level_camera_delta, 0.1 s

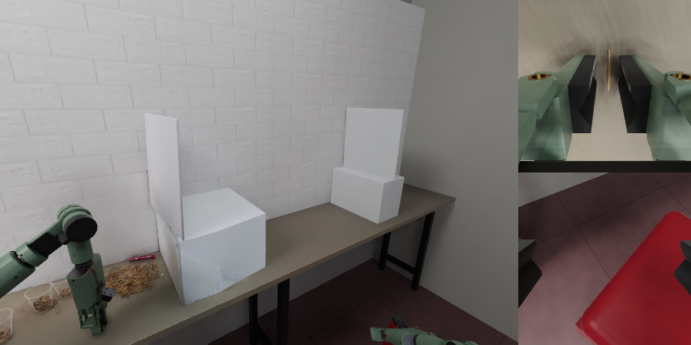R 430 753 647, 0 66 75, 100 -2 1, 75. L -439 594 528, 0 100 1, 14 1 -99, 15. Base. Camera 609, 0 29 96, 100 0 0

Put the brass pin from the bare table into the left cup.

R500500500 L500500500500500500496 B500500500
